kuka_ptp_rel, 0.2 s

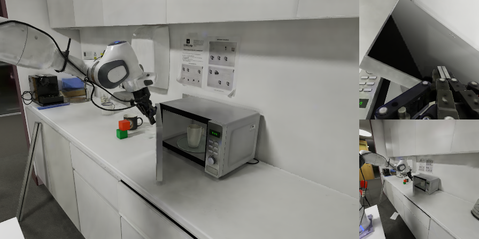R joints -4 0 5 -112 -2 136 4, 659 8 244, 41 -2 -91, 2 100 -2, 0. Camera 89 -783 571, 64 70 -31, 74 -67 2

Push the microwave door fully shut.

PTP_REL {A1 -0.91, A2 2.92, A3 -0.86, A4 2.85, A5 -0.02, A6 1.45, A7 -0.23}
